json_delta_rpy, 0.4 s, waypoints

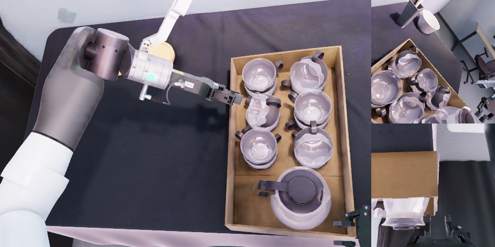R 245 -88 128, -1 71 -70, -100 -2 0, 25. L 482 122 185, -5 -84 -53, -61 -40 69, 22. Camera 160 -1 875, 34 28 -90, 13 -96 -25

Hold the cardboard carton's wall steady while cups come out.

{"right": {"position": {"x": 2.2, "y": 15.3, "z": -43.0}, "rotation": {"roll": -0.5, "pitch": -0.2, "yaw": -0.4}, "grip": 0.35}, "left": {"rotation": {"roll": 0.0, "pitch": 0.0, "yaw": -0.1}, "grip": 0.29}}
